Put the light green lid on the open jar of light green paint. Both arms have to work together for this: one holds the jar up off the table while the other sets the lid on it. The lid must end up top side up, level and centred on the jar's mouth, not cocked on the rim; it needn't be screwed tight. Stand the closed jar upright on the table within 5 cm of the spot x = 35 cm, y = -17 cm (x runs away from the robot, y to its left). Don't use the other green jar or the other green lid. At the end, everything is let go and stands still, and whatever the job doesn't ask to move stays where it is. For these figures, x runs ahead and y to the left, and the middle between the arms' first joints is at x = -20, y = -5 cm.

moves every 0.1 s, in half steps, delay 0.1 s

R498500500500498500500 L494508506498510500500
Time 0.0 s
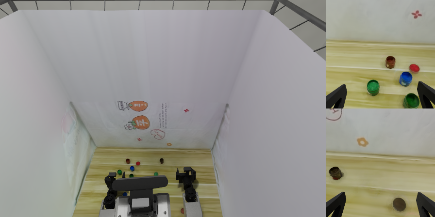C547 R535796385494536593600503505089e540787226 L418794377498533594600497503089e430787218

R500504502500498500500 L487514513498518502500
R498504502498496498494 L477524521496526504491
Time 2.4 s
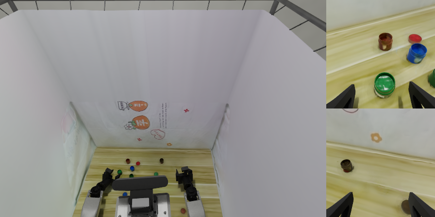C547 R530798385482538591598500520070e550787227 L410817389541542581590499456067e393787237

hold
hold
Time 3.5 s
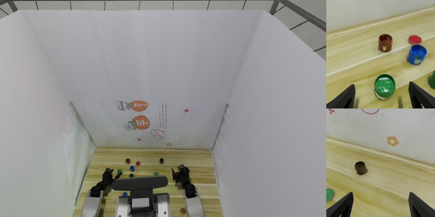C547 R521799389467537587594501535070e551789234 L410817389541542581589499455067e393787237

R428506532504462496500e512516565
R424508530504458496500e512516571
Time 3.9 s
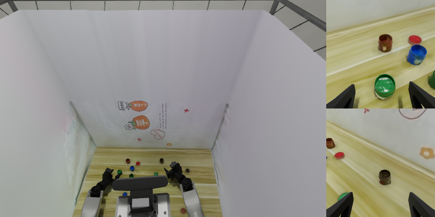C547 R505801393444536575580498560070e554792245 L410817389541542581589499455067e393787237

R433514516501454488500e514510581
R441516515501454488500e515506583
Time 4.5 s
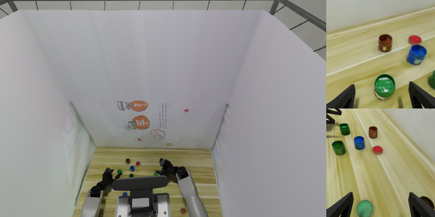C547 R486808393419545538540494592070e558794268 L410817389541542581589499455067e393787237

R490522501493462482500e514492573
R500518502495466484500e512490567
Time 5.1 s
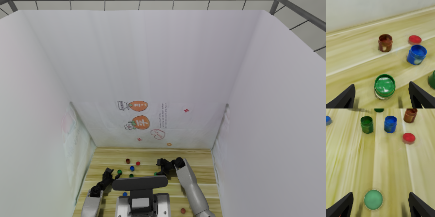C547 R484815390420560504503498600070e561792286 L410817389541542581589499455067e393787237

R512506503497486490500e504494528
R508504504498494494500e503496518
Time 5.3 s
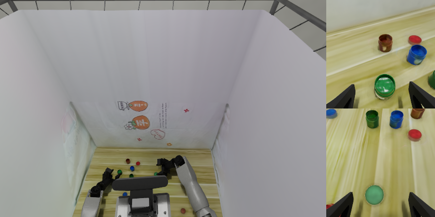C547 R486816390423563498497500600070e562791289 L410817389541542581589499455067e393787237

Re502498508
hold
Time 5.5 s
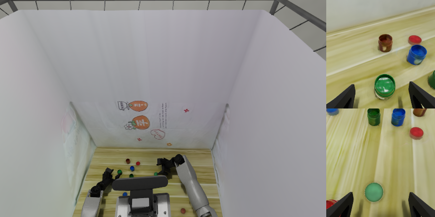C547 R486816391423564496495500600070e562791290 L410817389541542581589499455067e393787237

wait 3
R495518488500500500493 L504516504500500500493
R489532477500500500493 L507530510500500500493
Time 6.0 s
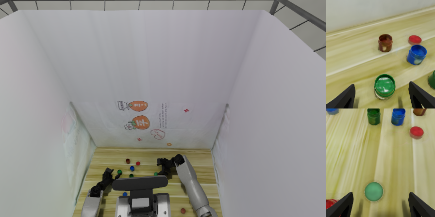C547 R486817391424565496495500600068e562791290 L410817390541541581589499455066e393787237

R491528481 L508528508
R491532483498498500493 L508524508500498500494
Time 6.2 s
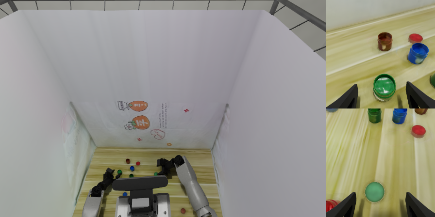C547 R486819389424565496495500600063e562791289 L411820390541542581589499455060e394787238

R488528495500500502493 L506524508500498500494
R486524497 L505522510
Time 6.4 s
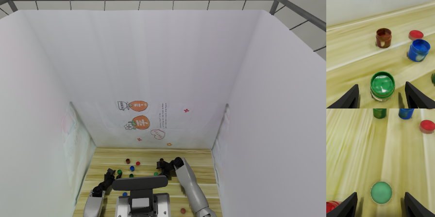C547 R485823387424565496494500600057e562792287 L412822391541542581589499455056e395788239

R488514497 L506518506
R490512497500500500494 L502514504500500500494
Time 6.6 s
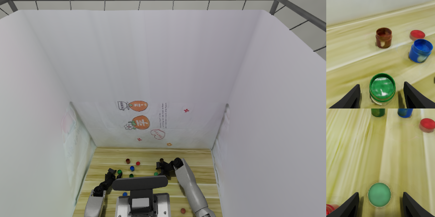C547 R484824388424565496495500600055e561792287 L413824392541541581589499455054e395788240

R492514500500500500494 L502512504500500500494
R490516499 L502516504
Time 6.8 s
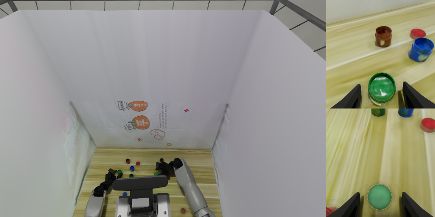C547 R484826387424565496495500600051e560792287 L413825392541541581589499455051e396789240

R490514499 L504514504
R490512499 L504514504
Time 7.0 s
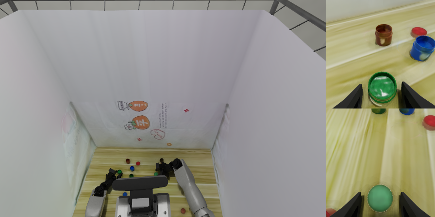C547 R483827387424565496495500600049e560792287 L413827392541541581589499455049e396789241

R490512499 L504514506
R494508500 L502510504
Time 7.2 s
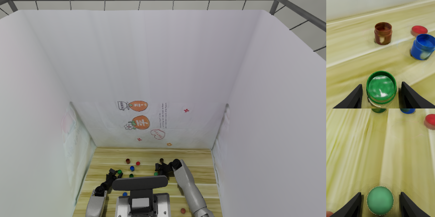C547 R482829387424565496495500600049e559792287 L414828393542541581589499455049e396789241

R496502500 L500504502
hold
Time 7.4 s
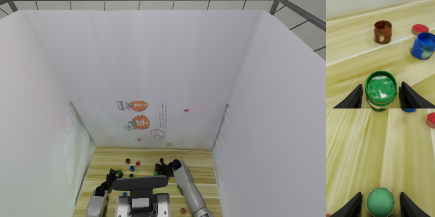C547 R482829387424565496495500600049e559792287 L414829393542542581589499455049e397789242

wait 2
R498498502
hold
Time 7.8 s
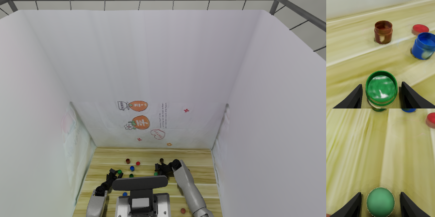C547 R482829387424565496495500600049e559792287 L414829393541542581589499455049e397789242

L498502496
L496504494
L496506494
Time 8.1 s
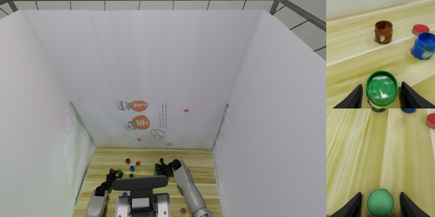C547 R482829387424565496495500600049e559792287 L414829393541541581589499455049e397789242

L496504496
L498502496
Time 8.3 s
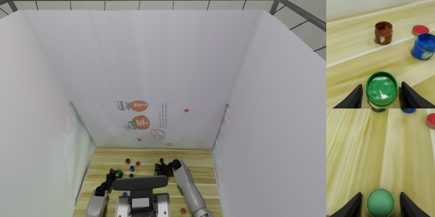C547 R482829387424565496495500600049e559792287 L414828393541541581589499455049e397789242

L498504496
L500504496
L500504496
L498504496
L500502498
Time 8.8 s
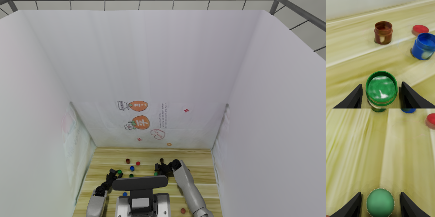C547 R482829387424565496495500600049e558792287 L414829393541541581589499455049e397789242

L500502498
hold
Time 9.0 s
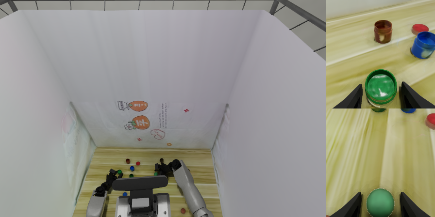C547 R482829387424565496495500600049e558792287 L414829393541541581589499455049e397789241

hold
R500500500500500500481 L500500500500500500480
R500500500500500500481 L500500500500500500480
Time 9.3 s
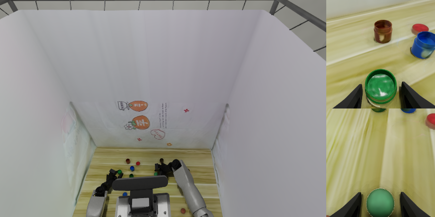C547 R482829387424565496495500600044e558792287 L414829393541541581589499455044e397789241

R500500500500500500490 L500500500500500500490
R500500502500500500495 L500500500500500500495
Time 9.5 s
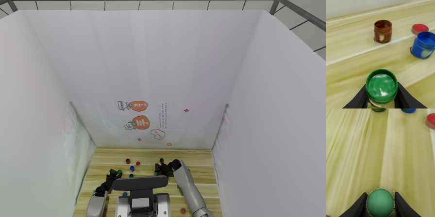C547 R482829387424565496495500600035e558792287 L414829393541541581589499455034e397789241

R500500500500500500495 L500500500500500500495
R500500500500500500495 L500500500500500500495
R500490500500500500505 L502470500500500500505
R500476500 L506440500
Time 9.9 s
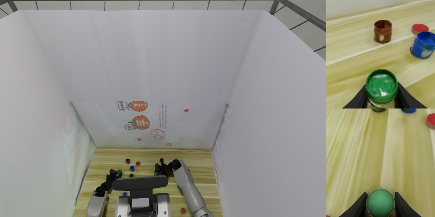C547 R482829387424565496495500600035e558792287 L414829393541542581589499455034e397789241

R500480500 L506446500
R500468500 L524452501504512500500
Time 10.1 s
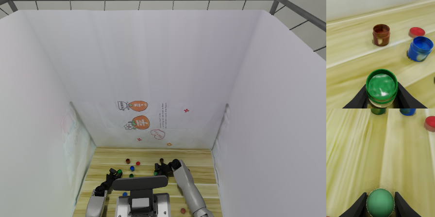C547 R481827387424564496495500600035e558792287 L415824392541542581589499455034e396789240

R502456500 L542458496502524500500
R502442500498500506500 L560468495500534500500
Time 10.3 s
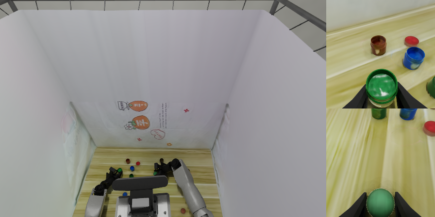C547 R481825387424564496495500600035e559792287 L417820392545542579587499451034e394788241

R502436500499500512500 L570474500502538500500
R500436502499502516500 L570482504502538500500
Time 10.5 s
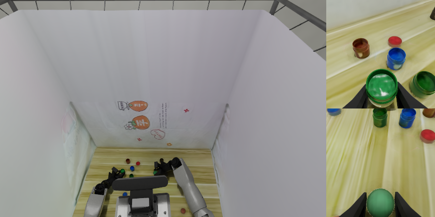C547 R481819387422563496495500600035e559792287 L424819390555542572580498440034e391787243

R498436500499500518500 L568486502502538502500
R498462498497500512500 L536492506502522502500
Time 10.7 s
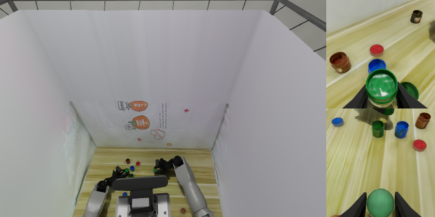C547 R481812388419558496495500600035e559792288 L432817390565541564571497430034e388787247

R496464496497500512500e510498501 L538490506504522502500
R494452494497500514500e514496501 L554492501502530500500
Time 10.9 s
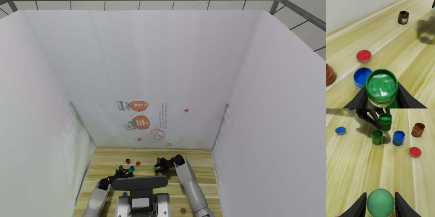C547 R481808388416554496495500600035e559792288 L437817389570541558565498424034e385786250

R498464494499500510500 L544496500500524502500
R502470500500500508500 L541486510504522500500
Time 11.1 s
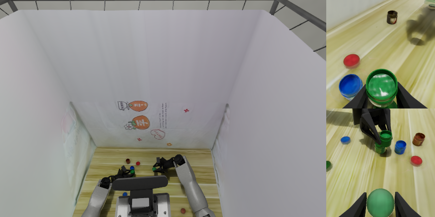C547 R480804387414550495494500600035e560792288 L443818388576542550556497418034e384786253

R500468498499500510500 L552486505504530500500
R498476498500500508500 L544490504502524500500
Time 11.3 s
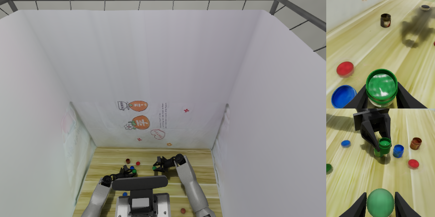C547 R480801387412548496495500600035e560792288 L447817388580541544550497413034e384786257

R492490498e510498503 L542488508504522502500
R486498495498500504500e510498503 L552490505504530502500
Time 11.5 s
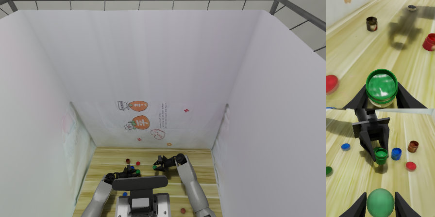C547 R480799387411546496495500600035e560792288 L452817388583541537542497409034e383786262

R490500495 L544494500502524500500
R498504502 L537484512504520500500
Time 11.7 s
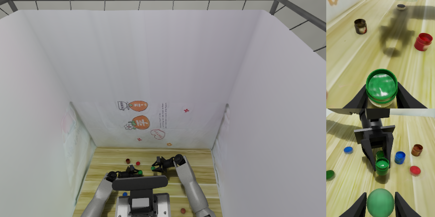C547 R478799386411545494494500600035e560792287 L457818386587542528531497405034e383786266

R496508502 L538488508502522500500
R492508500 L548492501500524500500
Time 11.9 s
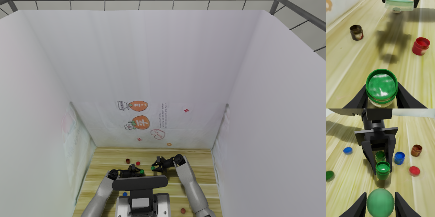C547 R478799386411544495495500600035e560792287 L461817386589541522525498403034e384786270

R496506500 L525486511502512500500
R494504500 L522490507504510500500
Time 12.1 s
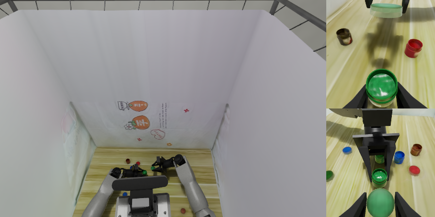C547 R477800386411544495495501600036e560792287 L465817386590541515518497402034e385786274

R494506500 L522494503502512500500
R492506500 L524496503500512500500
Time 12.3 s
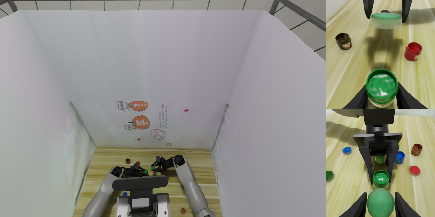C547 R477800386411544495495501600036e560792287 L467816386590541513515498401034e385786276

R494504500 L524492503502510500500
R496504500 L520492505502510500500
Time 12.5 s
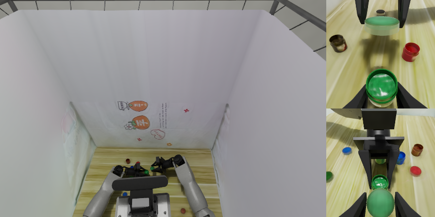C547 R476801386410544495495501600036e560792287 L469816386591541509511498401034e386786278

R496504500 L514494503502508500500
R492506500 L508494506
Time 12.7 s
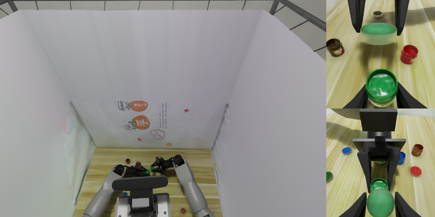C547 R476801386410544495495501600036e559792287 L470816386591541506508498400034e387786279

R490510499e502498504 L504494504
R490510499e502498504 L502496504
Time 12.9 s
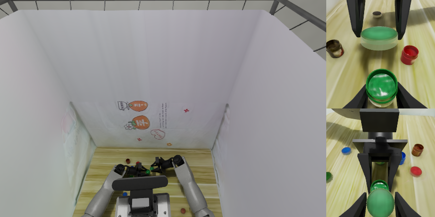C547 R475802386410544495495501600036e559792287 L471816386591541506507498400034e387786280

R496504500 L502494504
L502494504
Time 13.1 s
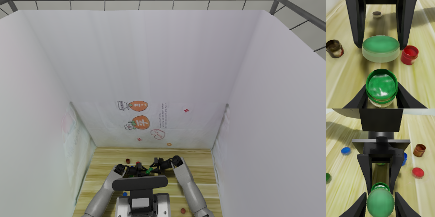C547 R473803385411545495494501600036e559792287 L471816386591541506507498400034e387786280

L502496502
hold
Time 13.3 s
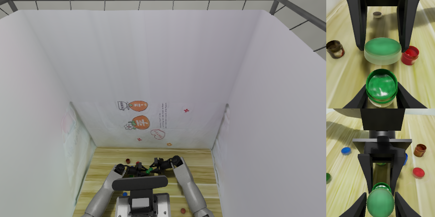C547 R473803385411545495494501600036e559792287 L471816386591541506507498400034e387786280

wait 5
R492510500
R484520499
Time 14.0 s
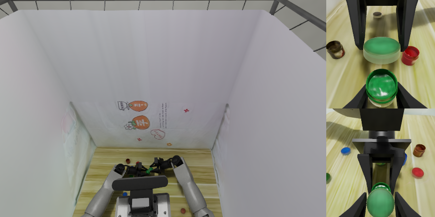C547 R474803386411545495495501600036e559792288 L471816386591541506507499400034e387786280

R480528497
R476526495
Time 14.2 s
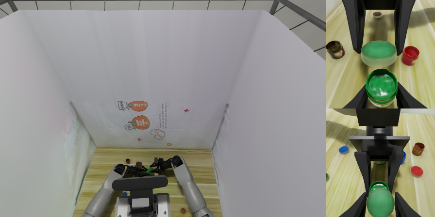C547 R473805386411544495495501600036e558792288 L471816386591541506507499400034e387786280

R482516495
R486512497
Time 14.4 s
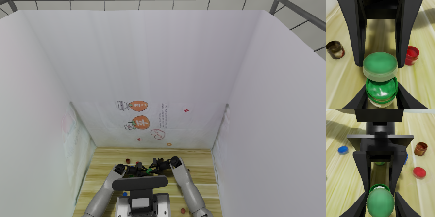C547 R471807386410544495495501600036e557793287 L471816386591541506507499400034e387786280

R486510497
R486508497
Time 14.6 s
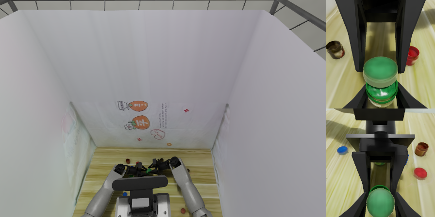C547 R470807386410544495495501600036e557793287 L471816386591541506507499400034e387786280

R482506495
R488506497500498494500
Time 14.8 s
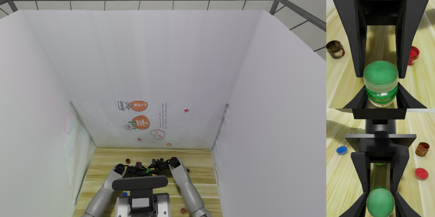C547 R469808386410544495495501600036e556793287 L471816386591541506507499400034e387786280

R492508500501498490500
R498508500501500478500
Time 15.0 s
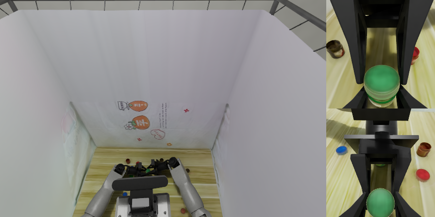C547 R468809385411546495494501600036e556793288 L471816386591541506507499400034e387786280

R500508500502500470500
R502506500504500470500
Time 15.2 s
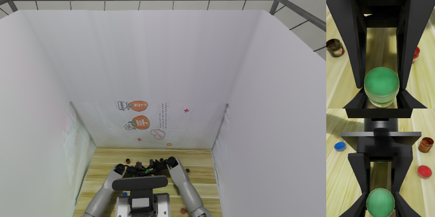C547 R467810385415553495495502600036e556792289 L471817386591542506507498400034e387786280

R504504502503500474500
R504504502503500486500
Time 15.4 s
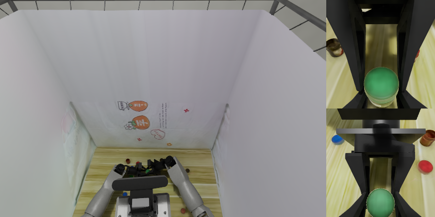C547 R467811385421561495495501600036e558792292 L471817386591542506507498400034e387786280

R504502502
hold
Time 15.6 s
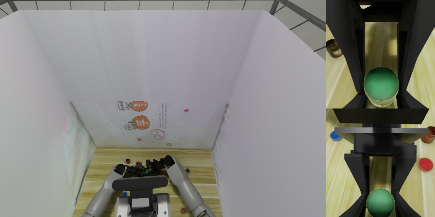C547 R467811385424564496495500600036e559791293 L471817386591542506507498400034e387786280

hold
hold
R502502500500500500520
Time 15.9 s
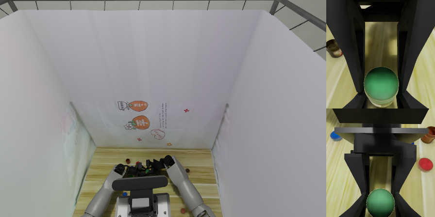C547 R467811385424564496495500600036e559791293 L471817386591542506507498400034e387786280

R500500500500500500520
R500498500500500500514
